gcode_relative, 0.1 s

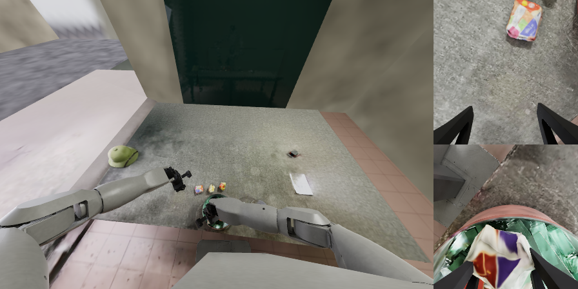R 295 107 89, -9 12 -99, 80 60 0, 49. L 483 323 162, 6 -12 -99, -86 -52 1, 66. Base. Camera 158 60 1028, 63 1 -77, 1 -100 0

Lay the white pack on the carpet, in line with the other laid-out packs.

T1 G91 G1 X-0.3 Y-0.6 Z15.7 A0.0 B0.0 C0.0 S6.8
T2 G91 G1 X0.0 Y0.0 Z0.0 A0.0 B0.0 C0.0 S67.1
